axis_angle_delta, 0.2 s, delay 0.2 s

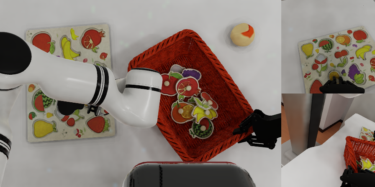R 174 -174 80, -20 72 -67, 81 51 31, 14. L 267 171 31, 9 34 -94, 97 -26 -1, 12. Camera 139 39 851, 17 2 -99, 1 -100 -2

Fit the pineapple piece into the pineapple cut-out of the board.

right position: 0.0 0.0 0.0; rotation: -0.09 -0.96 0.28 0.1; gripper: 1.0
left position: -0.1 0.0 -0.2; rotation: -0.02 0.27 -0.96 0.6; gripper: 0.0
